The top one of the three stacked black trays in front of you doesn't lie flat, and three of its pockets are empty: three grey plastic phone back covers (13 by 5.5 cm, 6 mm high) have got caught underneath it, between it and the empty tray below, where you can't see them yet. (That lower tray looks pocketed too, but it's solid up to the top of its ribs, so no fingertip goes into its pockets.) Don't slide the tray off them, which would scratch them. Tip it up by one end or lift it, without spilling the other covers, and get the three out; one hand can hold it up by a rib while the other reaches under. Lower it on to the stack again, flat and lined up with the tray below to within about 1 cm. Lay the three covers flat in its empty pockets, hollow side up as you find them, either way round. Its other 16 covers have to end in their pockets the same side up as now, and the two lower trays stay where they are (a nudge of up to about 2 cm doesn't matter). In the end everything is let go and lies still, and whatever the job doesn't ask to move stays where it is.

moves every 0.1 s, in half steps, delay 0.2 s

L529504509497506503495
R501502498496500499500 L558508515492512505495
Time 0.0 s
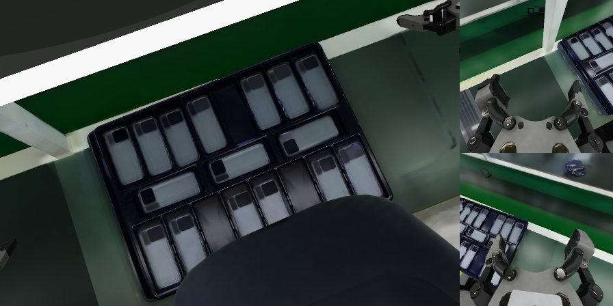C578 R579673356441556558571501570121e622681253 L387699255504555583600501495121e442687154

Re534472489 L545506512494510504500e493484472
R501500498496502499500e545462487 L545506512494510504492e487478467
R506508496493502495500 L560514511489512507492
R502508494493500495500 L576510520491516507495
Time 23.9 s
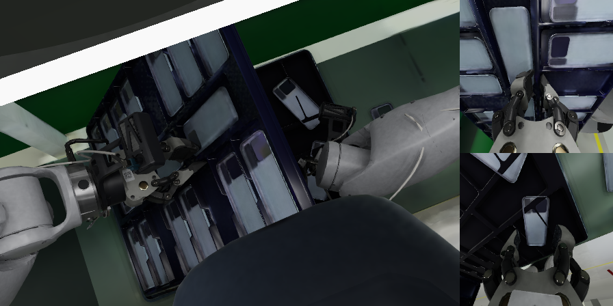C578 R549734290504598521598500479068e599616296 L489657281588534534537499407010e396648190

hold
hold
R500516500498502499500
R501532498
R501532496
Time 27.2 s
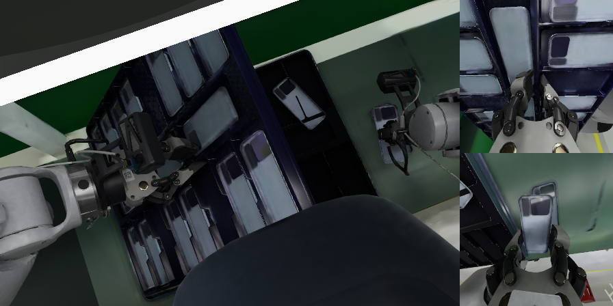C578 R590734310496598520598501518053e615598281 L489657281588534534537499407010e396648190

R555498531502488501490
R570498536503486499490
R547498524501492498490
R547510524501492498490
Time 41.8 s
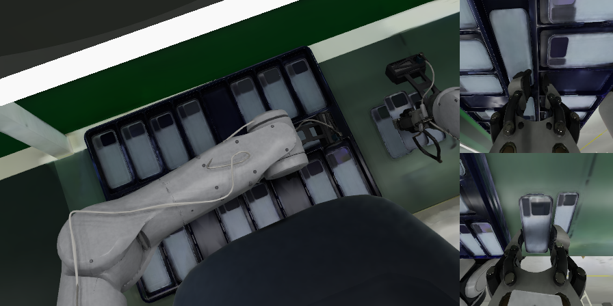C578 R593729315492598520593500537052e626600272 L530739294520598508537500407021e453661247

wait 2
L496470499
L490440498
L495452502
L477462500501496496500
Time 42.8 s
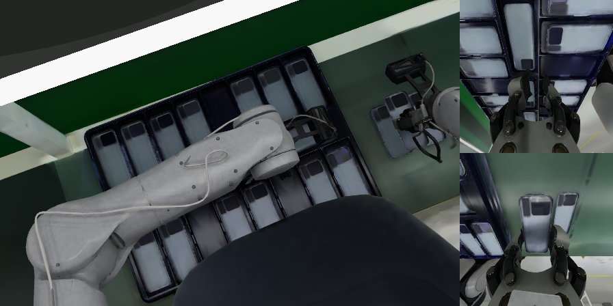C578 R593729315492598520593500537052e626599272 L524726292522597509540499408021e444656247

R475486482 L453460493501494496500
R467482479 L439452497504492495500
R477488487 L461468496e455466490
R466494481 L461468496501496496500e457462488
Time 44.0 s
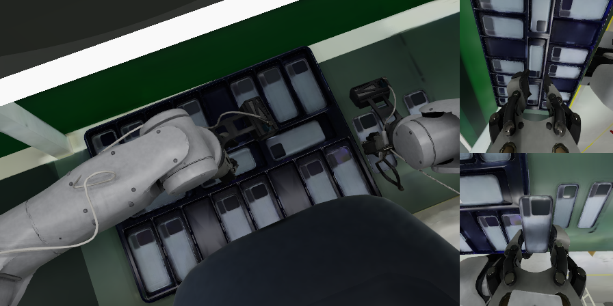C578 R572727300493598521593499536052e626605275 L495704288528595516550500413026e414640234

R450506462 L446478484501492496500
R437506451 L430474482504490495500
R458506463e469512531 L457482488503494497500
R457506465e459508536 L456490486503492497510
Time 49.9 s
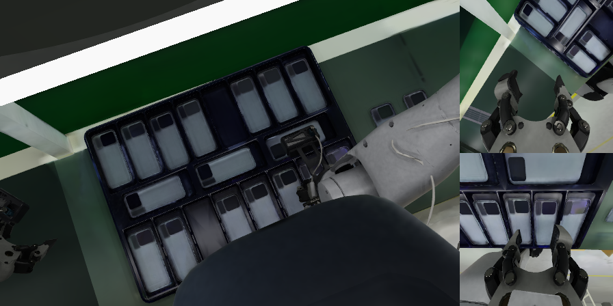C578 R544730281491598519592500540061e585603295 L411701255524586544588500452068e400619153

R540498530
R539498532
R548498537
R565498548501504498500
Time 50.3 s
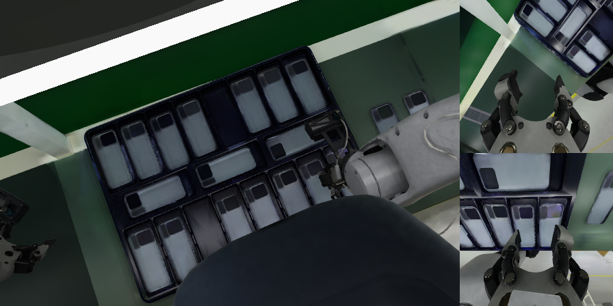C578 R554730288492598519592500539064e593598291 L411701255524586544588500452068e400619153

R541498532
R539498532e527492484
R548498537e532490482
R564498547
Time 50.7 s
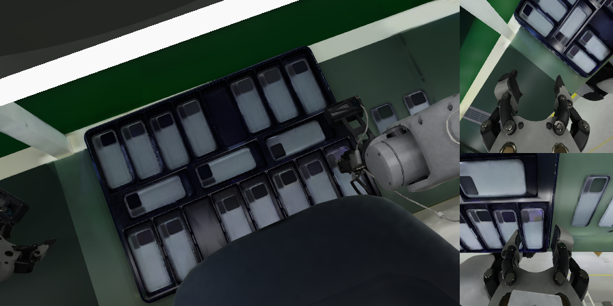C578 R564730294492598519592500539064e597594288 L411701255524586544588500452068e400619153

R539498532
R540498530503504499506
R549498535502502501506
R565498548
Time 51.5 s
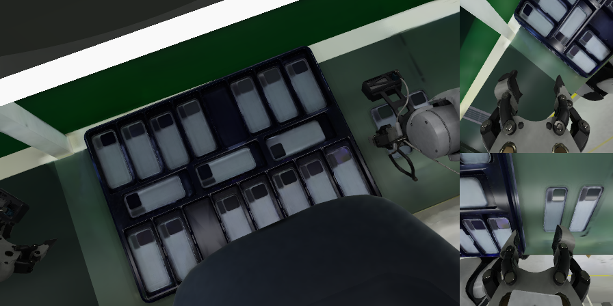C578 R583730307492598519592500539069e604592283 L411701255524586544588500452068e400619153

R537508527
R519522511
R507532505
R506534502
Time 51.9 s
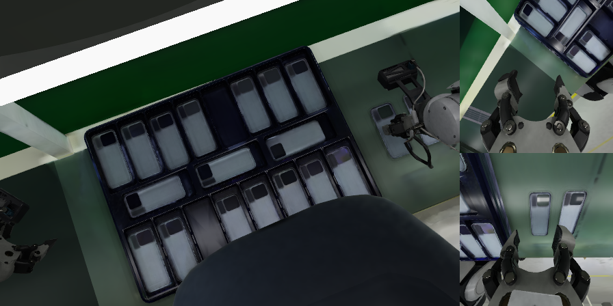C578 R591732313493598520593499537069e607594283 L411701255524586544588500452068e400619153

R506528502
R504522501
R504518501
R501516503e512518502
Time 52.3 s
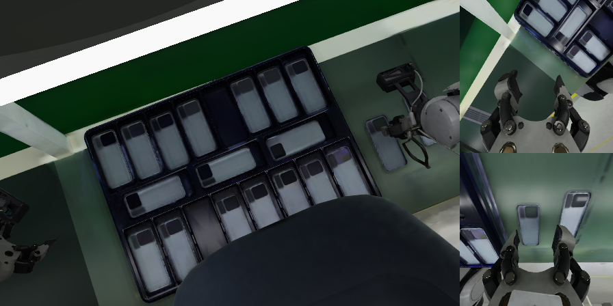C578 R592738314493598520593499537069e608599286 L411701255524586544588500452068e400619153

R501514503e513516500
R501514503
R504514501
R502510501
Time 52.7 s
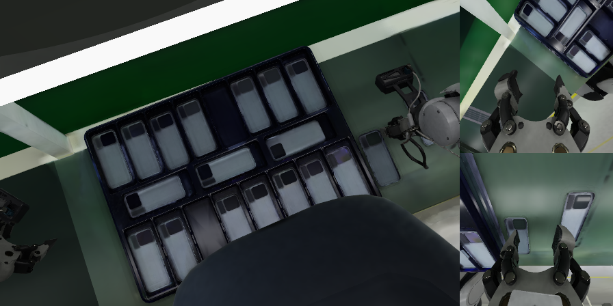C578 R592741314493598520593499537069e610602287 L411701255524586544588500452068e400619153

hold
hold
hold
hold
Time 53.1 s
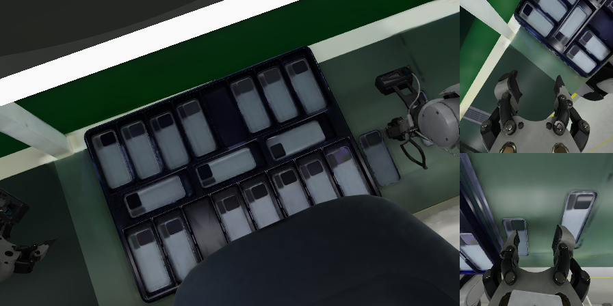C578 R593742314493598520593499537069e610603287 L411701255524586544588500452068e400619153

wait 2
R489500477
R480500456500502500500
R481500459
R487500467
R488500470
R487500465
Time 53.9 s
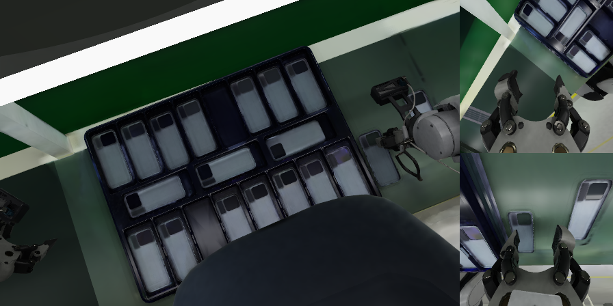C578 R590742308493598520593499536069e610603287 L411701255524586544588500452068e400619153

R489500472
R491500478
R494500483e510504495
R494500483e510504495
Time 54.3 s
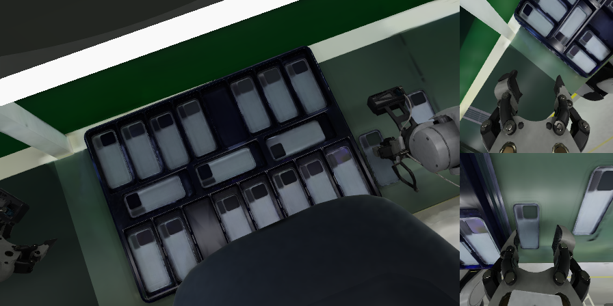C578 R588742302493598520593499536069e611604287 L411701255524586544588500452068e400619153

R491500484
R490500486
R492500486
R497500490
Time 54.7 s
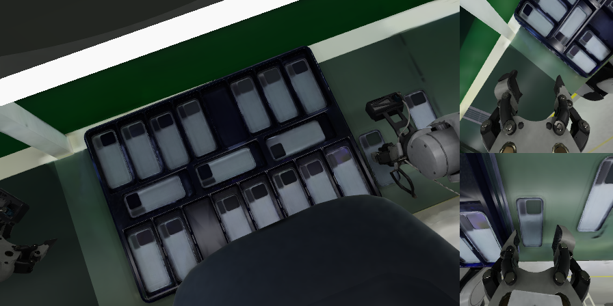C578 R587742300493598520593499536069e612604286 L411701255524586544588500452068e400619153

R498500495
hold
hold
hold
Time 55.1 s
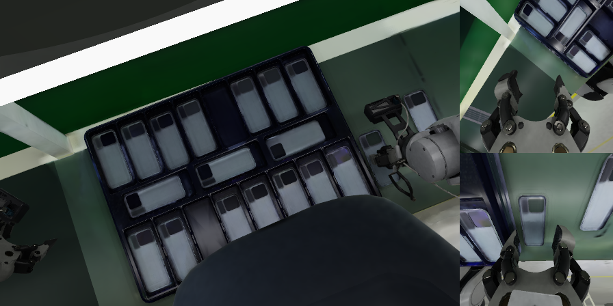C578 R586742299493598520593499536069e612605287 L411701255524586544588500452068e400619153

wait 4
R501514498
R501528498499502502500
R503530499
R503526499
R500518500
R500512500
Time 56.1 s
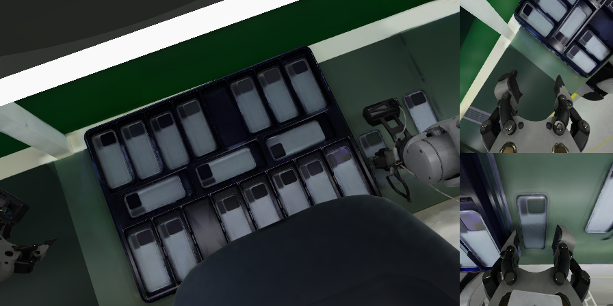C578 R586747298492598520594500535069e613609288 L411701255524586544588500452068e400619153

R501506503500500500469
R501502503500500500469
R501500503500500500479
R500500500500498500487
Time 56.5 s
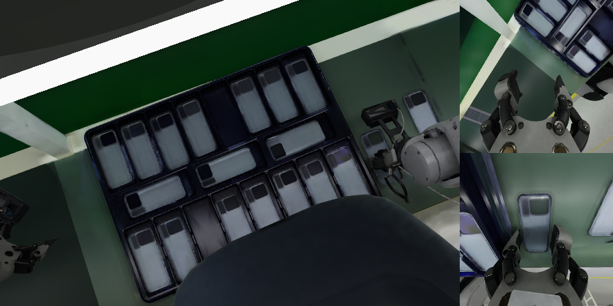C578 R586749298492598519594500535056e613611288 L411701255524586544588500452068e400619153

R499500502500498500487
R499500502500500500487
R500468500
R500434500
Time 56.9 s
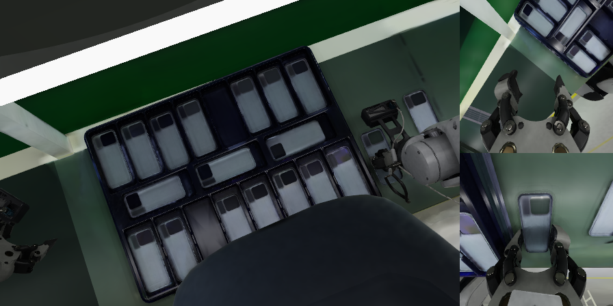C578 R586749298492598519594500535052e613608287 L411701255524586544588500452068e400619153

R494400504
R493382506e502390430
R467420496e509436452
R441466487
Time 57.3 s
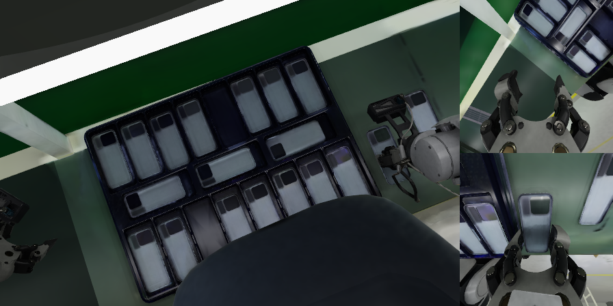C578 R586732297493598518594501535052e613599283 L411701255524586544588500452068e400619153

R426490470
R448496474
R448500474
R440502473
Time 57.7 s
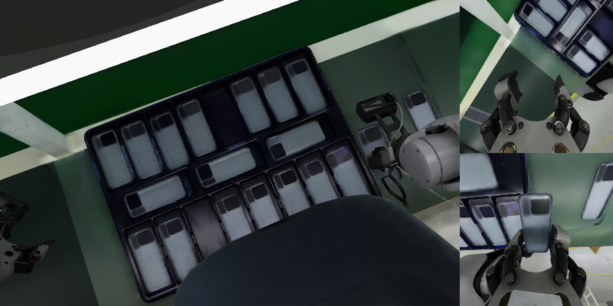C578 R576728294493598520594500535052e613594280 L411701255524586544588500452068e400619153

R425502466
R446502474e501536522
R447502472497496501490e494536523
R439502469
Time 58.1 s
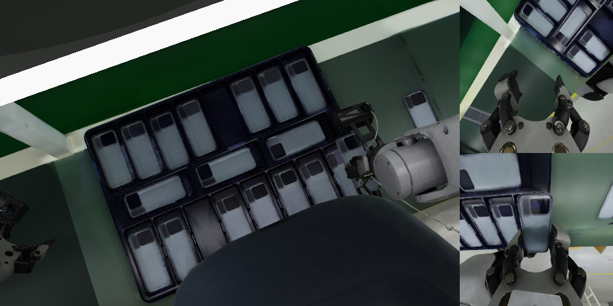C578 R565728290493598520594500535052e612600284 L411701255524586544588500452068e400619153

R428502465
R448502472
R448502472e437510532
R438502471e416508537
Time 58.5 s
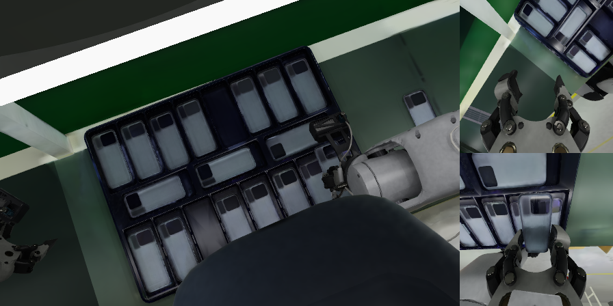C578 R552728284492598519594500535052e606608291 L411701255524586544588500452068e400619153

R428502469503494499490
R449502477
R448504472e424500516
R440504473e403494513
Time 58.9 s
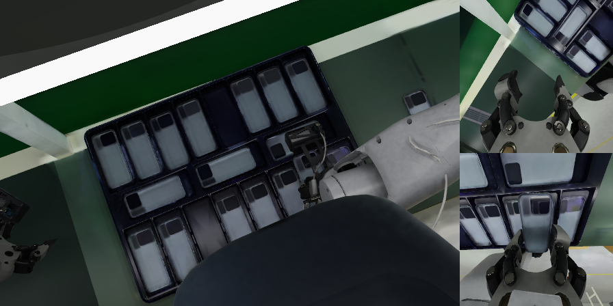C578 R541728279493598520593500536052e592610296 L411701255524586544588500452068e400619153

R429502472500494500490
R448500479
R449500477e426496498
R440502473e409492492
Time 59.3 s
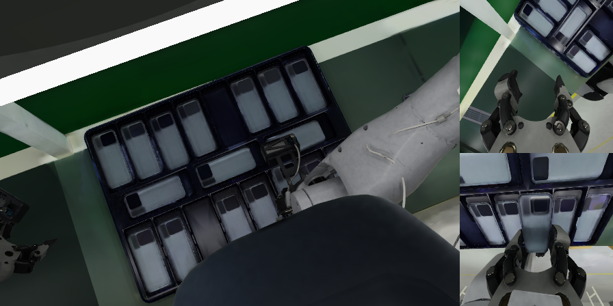C578 R531728275493598519593500536052e579611298 L411701255524586544588500452068e400619153

R427500473
R446500480
R447502476
R440502473e425496479
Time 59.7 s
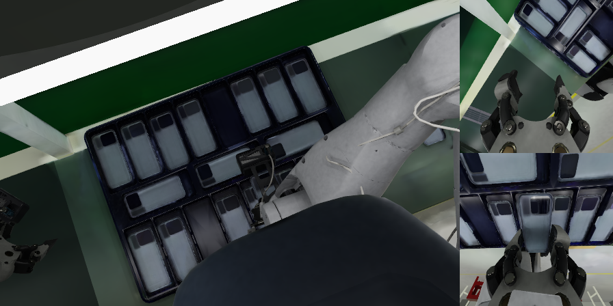C578 R519729270493598519593500536052e564611297 L411701255524586544588500452068e400619153

R429502467e415492471
R447500481502494501490
R447500481
R440502473
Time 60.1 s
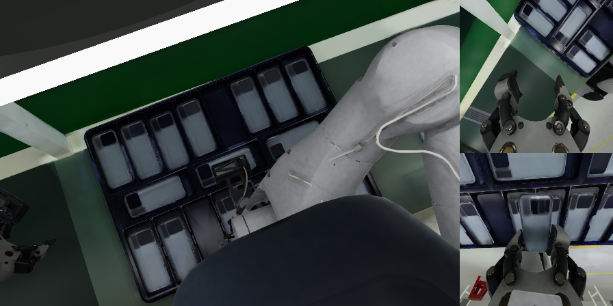C578 R508729265493598519593500536052e552612294 L411701255524586544588500452068e400619153

R433500469e434498465
R447500476e446494467
R461508485
R468516488
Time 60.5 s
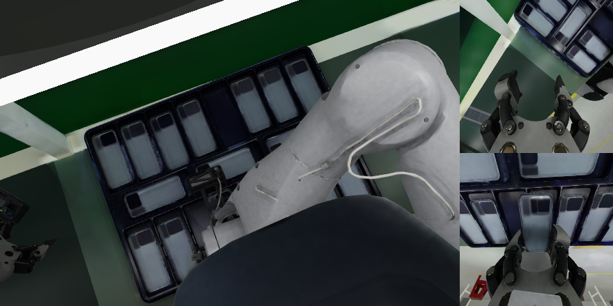C578 R497729260492598518593500537052e542613289 L411701255524586544588500452068e400619153

R475516487
R479514488
R482510491
R486508493
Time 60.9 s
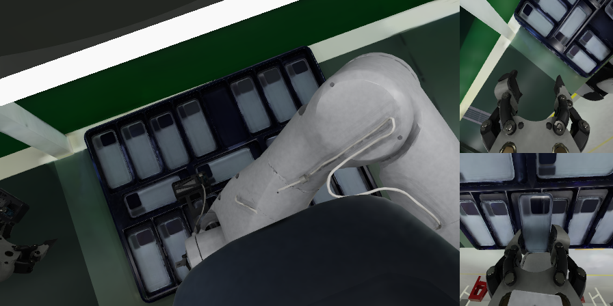C578 R491732258492598519593500538052e536615286 L411701255524586544588500452068e400619153

R488508493
R490508492
R490508492
R489508494
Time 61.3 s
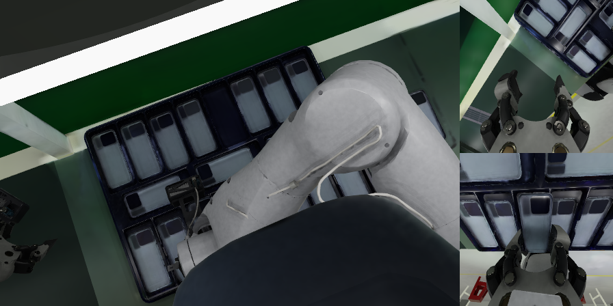C578 R488733256492598519593500538052e534617285 L411701255524586544588500452068e400619153

R495504496
hold
hold
hold
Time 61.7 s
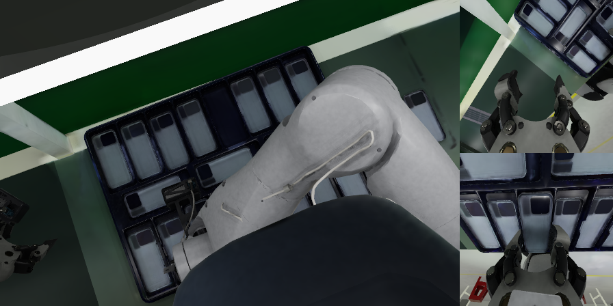C578 R486734255492598519593500538052e532618284 L411701255524586544588500452068e400619153

R503510499500496500490
R503518497500494500490
R503518497
R501512498
R500506500502500501514
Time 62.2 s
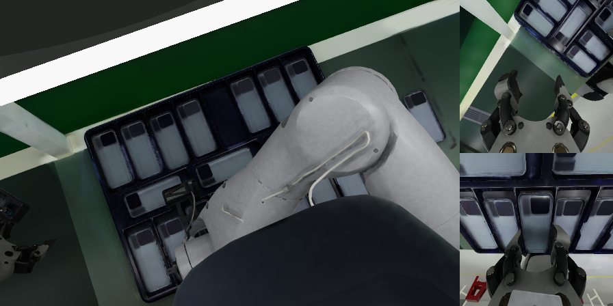C578 R487736255492598519592500540052e532619284 L411701255524586544588500452068e400619153

R499502502502500501509
R500502500500500500506
hold
hold
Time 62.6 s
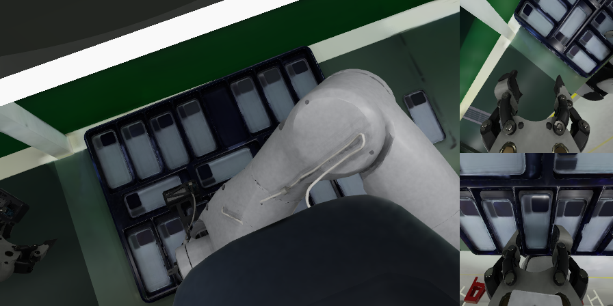C578 R487737255491598519592500540061e532620284 L411701255524586544588500452068e400619153

hold
R507472505
R515446510
R536454524
R555478535
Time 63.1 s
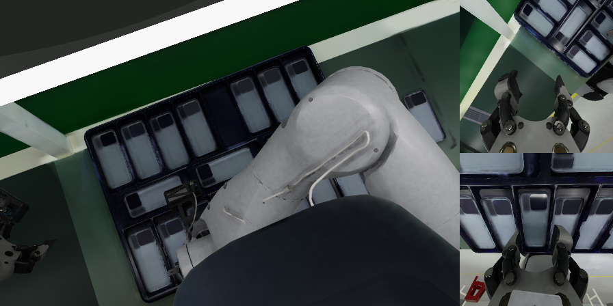C578 R488734255492598519592500540061e533618284 L411701255524586544588500452068e400619153

R569490538
R544494525e530476511
R542496524e527476508
R555498531
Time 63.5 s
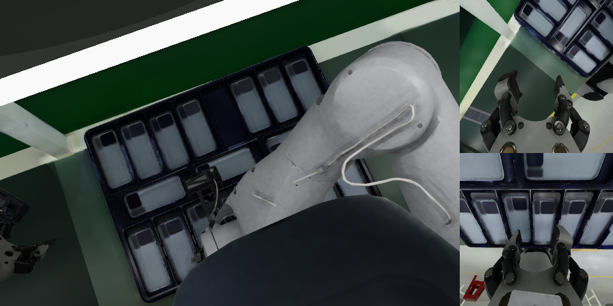C578 R498730261491598519592500540061e542611289 L411701255524586544588500452068e400619153

R569498538
R544498525
R544498525
R555498529500502500500
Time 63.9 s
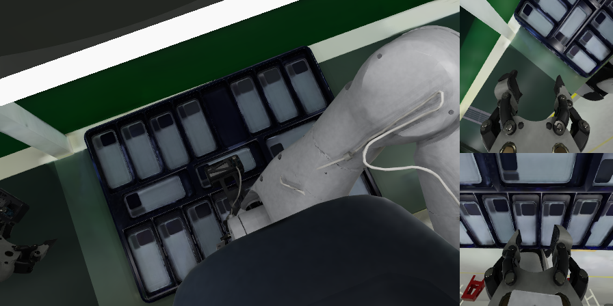C578 R508730266491598519591500540061e549608291 L411701255524586544588500452068e400619153

R572498537
R545498523
R544498525
R553498528
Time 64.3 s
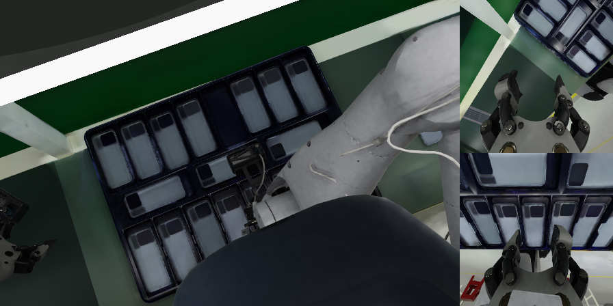C578 R519730272492598519592500539061e559604293 L411701255524586544588500452068e400619153

R570500536
R545498523
R546498526500504500504
R555498531500502500505
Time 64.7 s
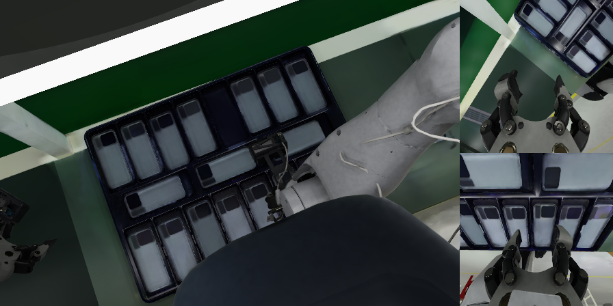C578 R528730277492598519592500540061e566602294 L411701255524586544588500452068e400619153

R570498536
R543498522
R545498523
R555498529
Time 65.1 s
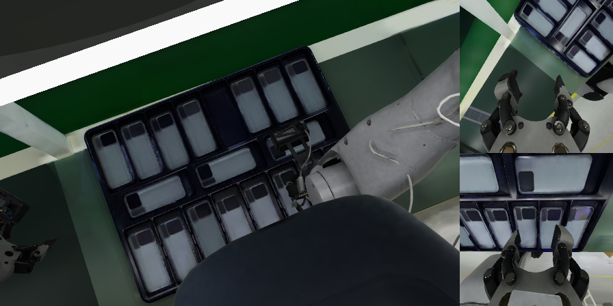C578 R539730283492598519592500539065e574598293 L411701255524586544588500452068e400619153

R570498536
R544498525
R544498525e540492491
R553498530e547488488
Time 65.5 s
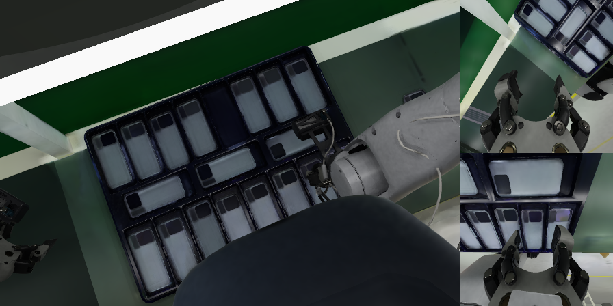C578 R549730288492598519592500539065e581595292 L411701255524586544588500452068e400619153

R567500538500506500500
R543498527
R545498527
R555498531
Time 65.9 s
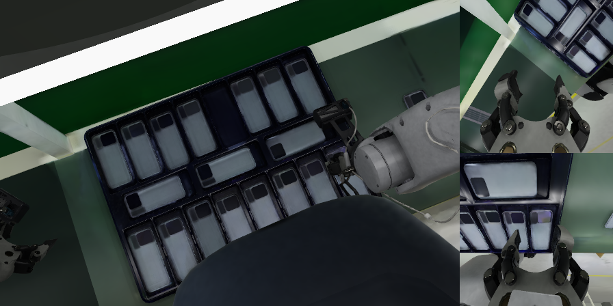C578 R560730294493598519593500538065e589593289 L411701255524586544588500452068e400619153

R569498538
R543498527
R543498527e528496489
R553498530e535496487
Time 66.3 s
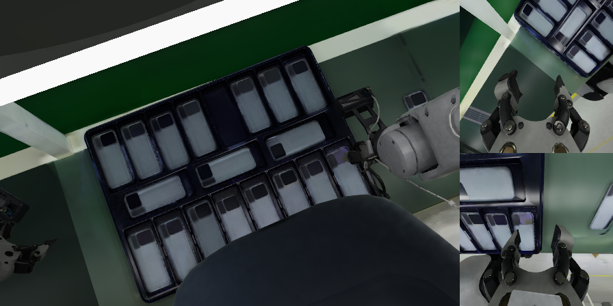C578 R569730299492598519592500538065e593591287 L411701255524586544588500452068e400619153

R569498538
R543498527
R543500527503504499505
R553500530502502501505
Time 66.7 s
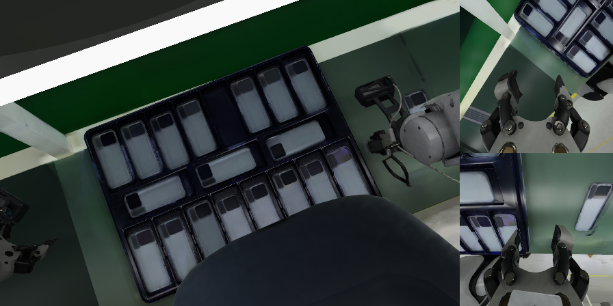C578 R579730304492598519592500538065e597590285 L411701255524586544588500452068e400619153

R570500536
R546498526
R544498525e527504491
R553498530e531506490
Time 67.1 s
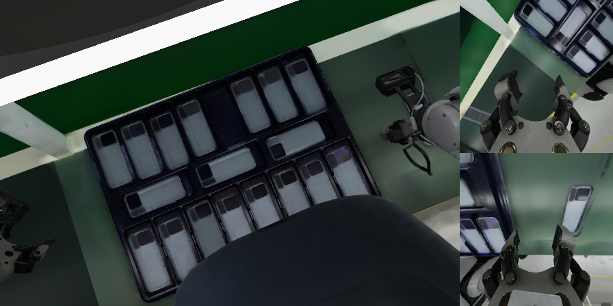C578 R590730310492598519593500537070e600590284 L411701255524586544588500452068e400619153

R566500540
R543500527
R545506523
R554512526
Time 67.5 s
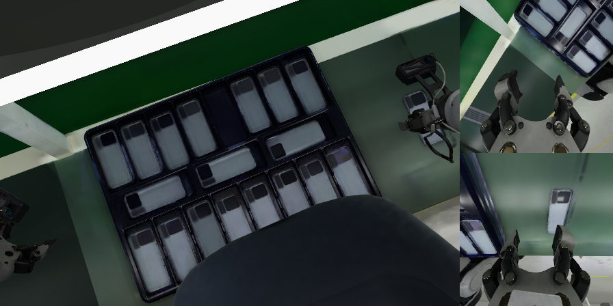C578 R601730316493598520593499537070e605592283 L411701255524586544588500452068e400619153

R564512530
R542510520e527518497
R522522510e525526501
R508532507
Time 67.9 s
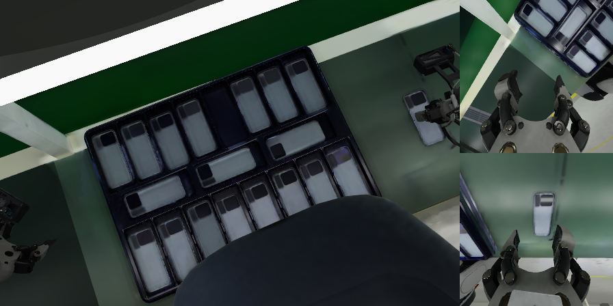C578 R609731320492598520593500537070e608595283 L411701255524586544588500452068e400619153

R505534504
R504530500
R504524501
R502518501
